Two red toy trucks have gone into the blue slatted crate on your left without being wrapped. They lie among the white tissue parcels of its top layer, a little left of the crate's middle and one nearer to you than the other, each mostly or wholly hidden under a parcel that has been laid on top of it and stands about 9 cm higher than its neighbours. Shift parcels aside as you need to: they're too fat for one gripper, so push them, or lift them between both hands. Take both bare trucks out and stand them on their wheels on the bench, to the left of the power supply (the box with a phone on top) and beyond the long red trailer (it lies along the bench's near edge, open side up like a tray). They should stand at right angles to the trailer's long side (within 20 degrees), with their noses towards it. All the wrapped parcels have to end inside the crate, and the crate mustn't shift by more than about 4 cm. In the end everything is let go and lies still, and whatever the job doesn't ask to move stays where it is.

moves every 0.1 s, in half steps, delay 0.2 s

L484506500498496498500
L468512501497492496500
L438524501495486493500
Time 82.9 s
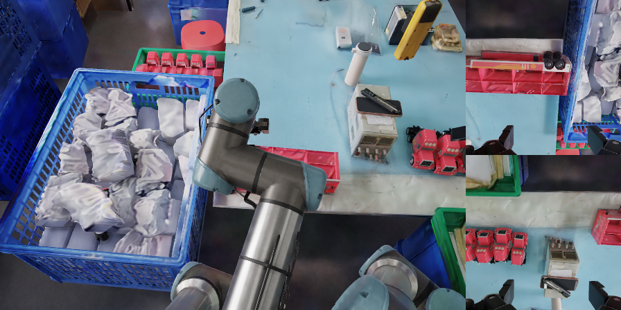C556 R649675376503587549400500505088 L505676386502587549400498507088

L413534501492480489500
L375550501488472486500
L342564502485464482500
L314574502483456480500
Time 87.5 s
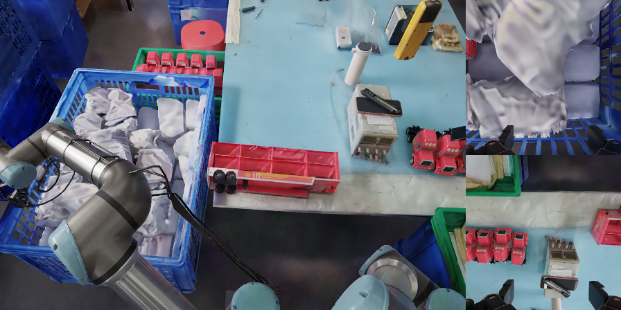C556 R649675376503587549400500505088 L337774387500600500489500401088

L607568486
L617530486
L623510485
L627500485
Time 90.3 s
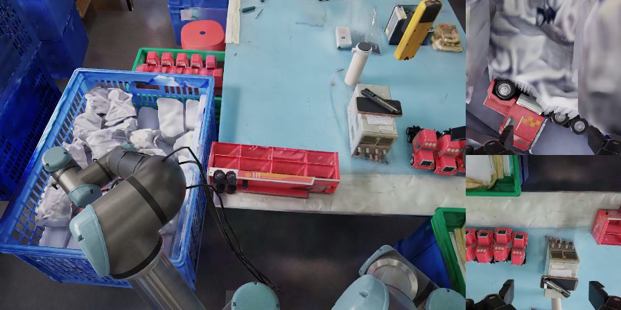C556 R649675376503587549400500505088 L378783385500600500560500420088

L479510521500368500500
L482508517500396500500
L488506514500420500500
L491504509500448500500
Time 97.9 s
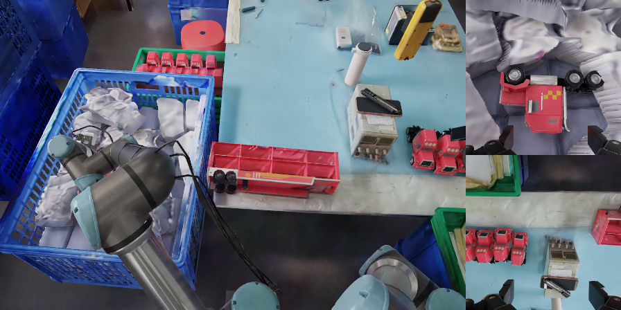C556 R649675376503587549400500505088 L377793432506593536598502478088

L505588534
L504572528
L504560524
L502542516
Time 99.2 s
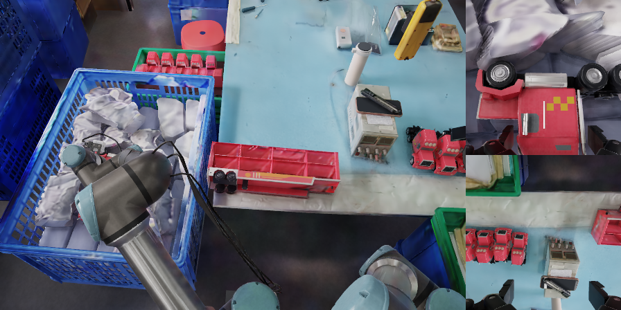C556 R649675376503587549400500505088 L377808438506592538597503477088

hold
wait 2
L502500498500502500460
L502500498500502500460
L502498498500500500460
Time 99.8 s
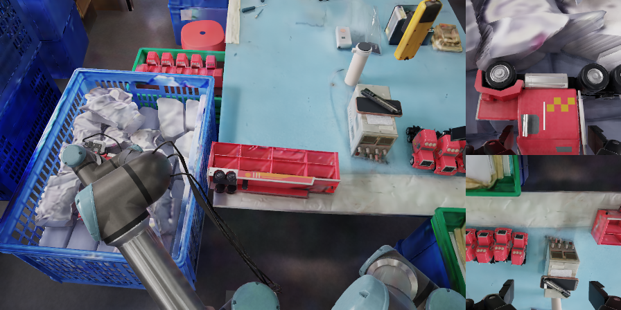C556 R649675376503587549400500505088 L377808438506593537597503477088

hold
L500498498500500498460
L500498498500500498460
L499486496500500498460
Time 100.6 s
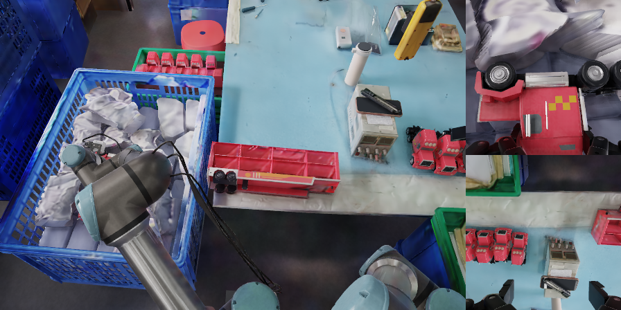C556 R649675376503587549400500505088 L377806437507593537597502477069

L493368467
L495348466
L499332468
L504312473
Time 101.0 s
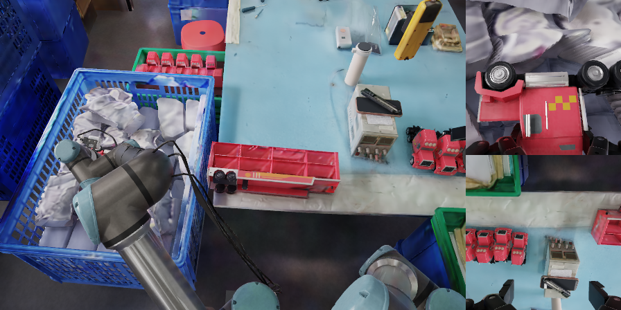C556 R649675376503587549400500505088 L377792434507593537597502477069

L507300479
L510308484
L510320486
L507354493
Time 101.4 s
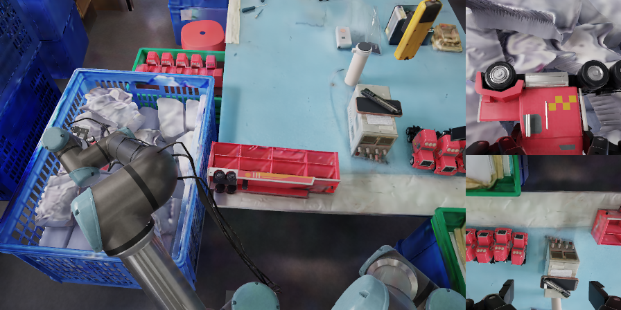C556 R649675376503587549400500505088 L377770431507593537597502477069

L507386495
L504424497
L502452498
L502470500
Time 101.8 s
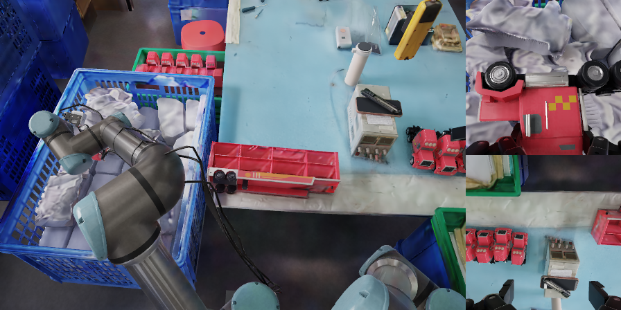C556 R649675376503587549400500505088 L378757430507593537597502477069

L500480500
L500486500
L500488502
L500490502
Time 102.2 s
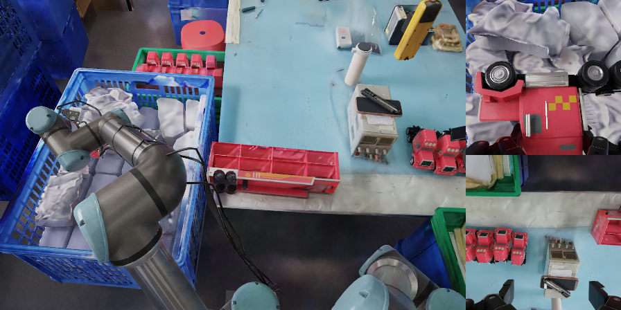C556 R649675376503587549400500505088 L378754430507593537597502477069

L500492502
L500492502
L500492502
L500492502
L500492500
L500492500
L500494500
L500496500
hold
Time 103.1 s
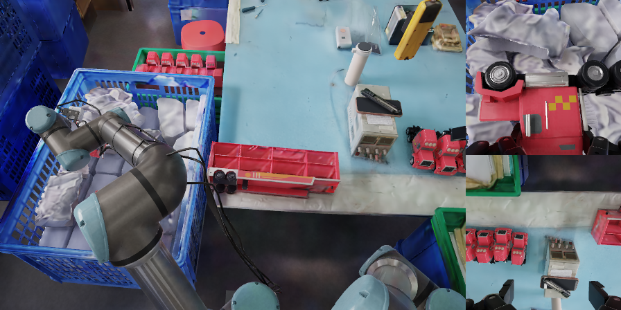C556 R649675376503587549400500505088 L378753430506593537597502477069

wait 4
L508490501497498496490
L519480503497496492490
L546450507491488483490
L571420515488482476490
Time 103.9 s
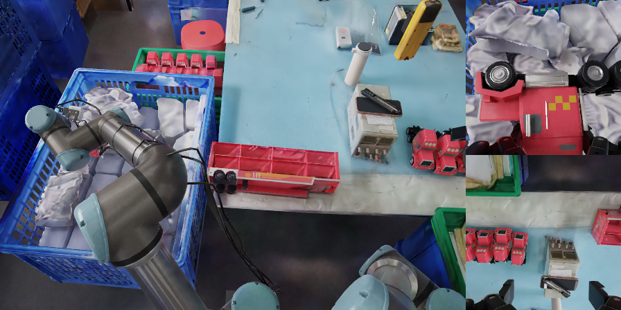C556 R649675376503587549400500505088 L379752430507593537597501478069

L607386522482474464490
L635362526479466457490
L667364531474462451490
L692372535470458448490
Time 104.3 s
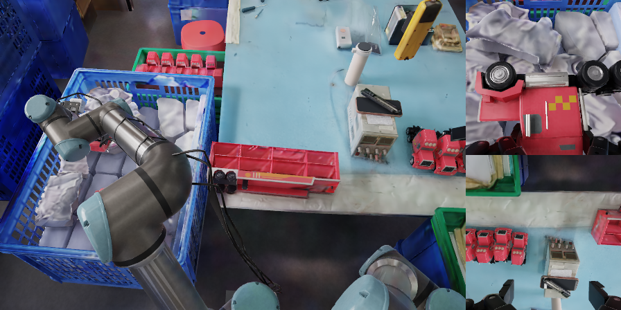C556 R649675376503587549400500505088 L388743432515593533598489486069

L714404538466456447490
L729432540464456447490
L739460542462458447490
L743480542460458449490
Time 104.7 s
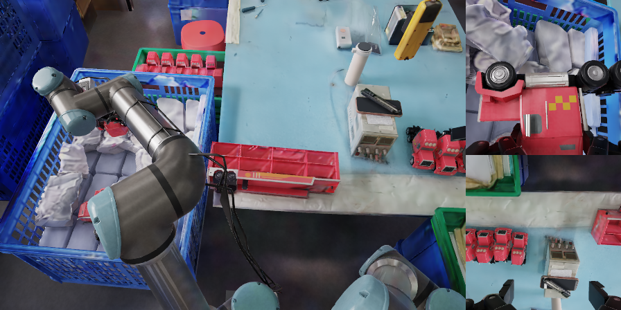C556 R649675376503587549400500505088 L412729436530592525594468505069

L747494541456460450490
L747500541454460452490
L747504541453462455490
L747504541453462455490
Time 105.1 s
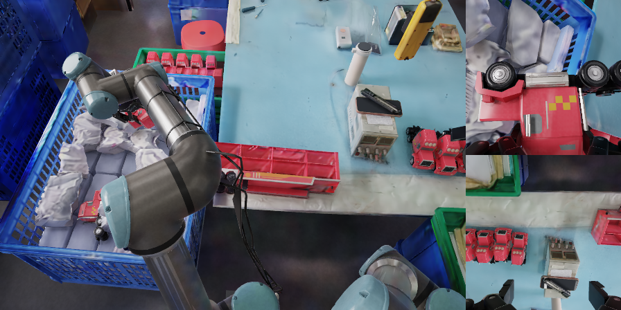C556 R649675376503587549400500505088 L441727441546587517583451528069

L749504541451464455490
L749504543449464457490
L749504543447466458490
L747506543445466460490
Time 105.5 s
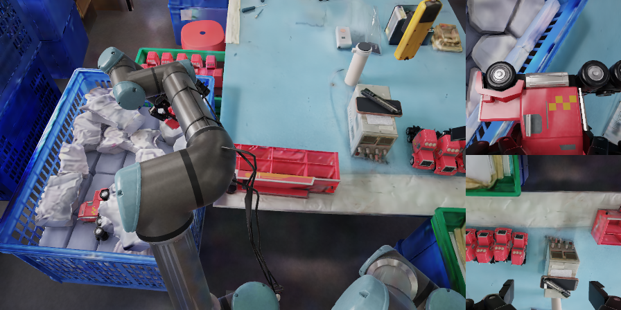C556 R649675376503587549400500505088 L470727447560580509567445550069

L747510541443468460490
L747510543441470460490
L747510543439472461490
L747510543440474463490
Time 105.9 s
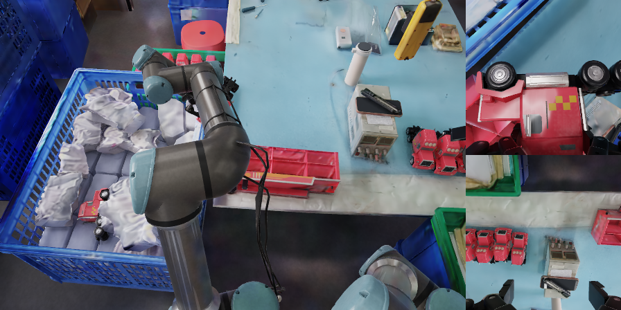C556 R649675376503587549400500505088 L500727452572570501549448570069

L747510543438476463490
L747510541436478465490
L747510541436480465490
L747510543434482466490
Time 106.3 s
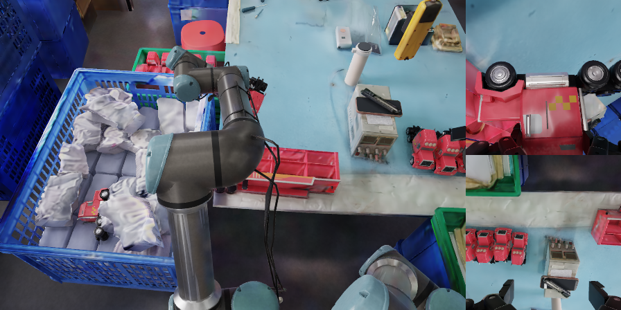C556 R649675376503587549400500505088 L530728457582557494533461586069

L735526543436484467490
L725546540439486471490
L679586531452490477490
L635622522463492483490
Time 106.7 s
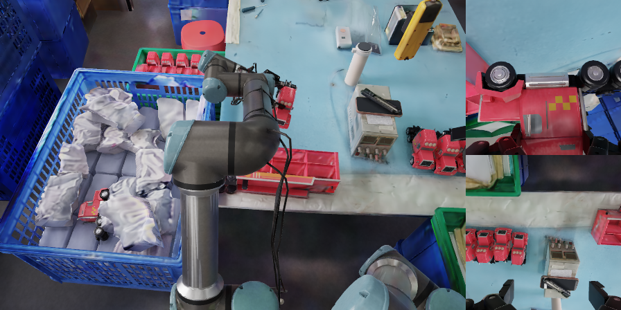C556 R649675376503587549400500505088 L559730463590542488522482596069

L585648513476496489490
L549666505485498494490
L526652500491500497490
L512632498
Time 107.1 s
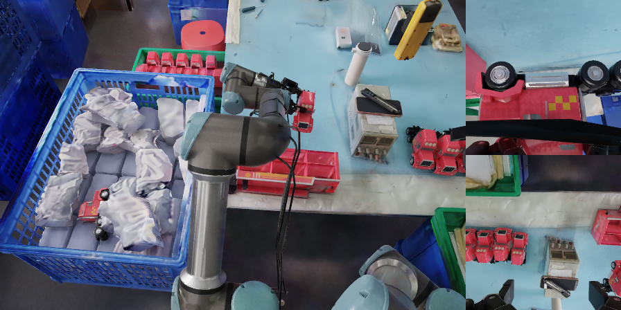C556 R649675376503587549400500505088 L574743466593534485518494598069

L506602499
L504578499
L502552500
L502534500
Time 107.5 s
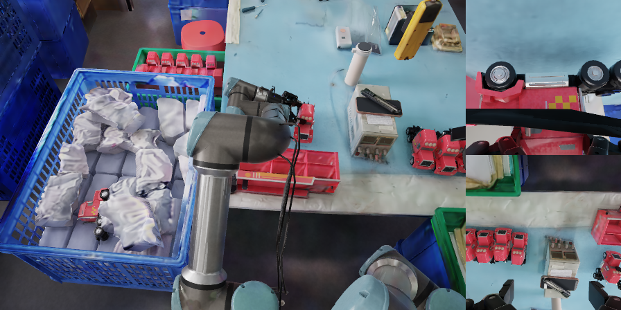C556 R649675376503587549400500505088 L575758466593533485518495598069

L502522500
L502514500
L502510500500500500519
L502508500500500500519
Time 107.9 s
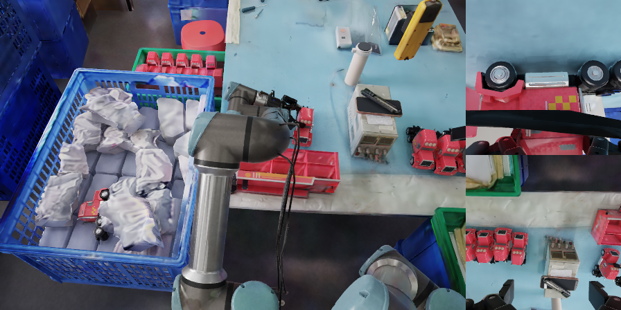C556 R649675376503587549400500505088 L575761465593533484518496598069

L502506500500500500519
L500506498498500500519
L500508498498500500516
L500508498
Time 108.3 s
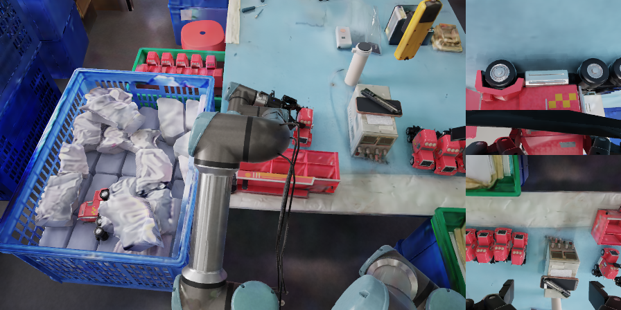C556 R649675376503587549400500505088 L575761466593533485518495598087

L500508498
L500506498
L500506498
L500504500
L500504500
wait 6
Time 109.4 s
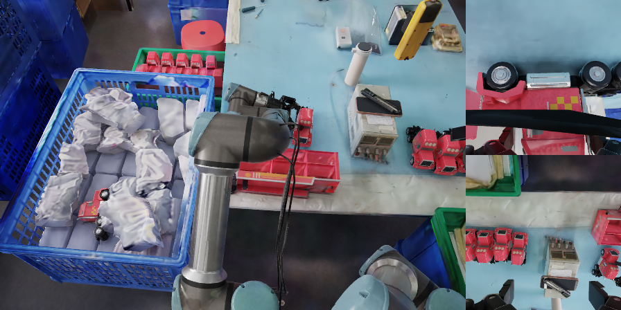C556 R649675376503587549400500505088 L575762465593533484518496598088

hold
L490492502
L478486503
L453456507
L431426513
L429372511
L435330510
